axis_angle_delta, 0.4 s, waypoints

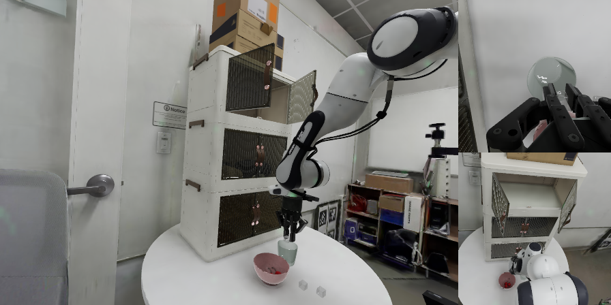R 583 -58 108, 1 0 -100, -100 -1 -1, 21. Camera 148 564 442, 82 -57 -2, -57 -82 7

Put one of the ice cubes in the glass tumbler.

position: 1.6 0.0 -3.6; rotation: 0.25 0.44 -0.86 1.2; gripper: 0.0
